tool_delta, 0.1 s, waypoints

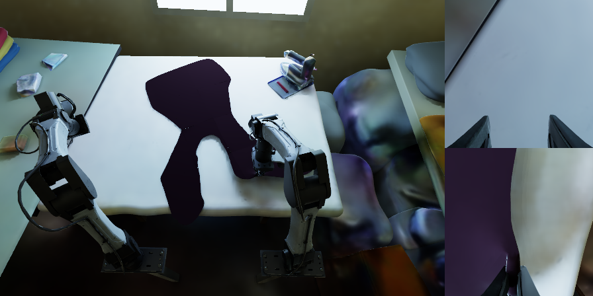R 140 842 409, -1 97 -23, 2 -23 -97, 9. L -546 749 547, -22 83 51, 91 0 41, 44. Camera 917, 0 85 53, 100 0 0

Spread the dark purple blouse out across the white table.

R484514538479496513491 L501500499501500499501
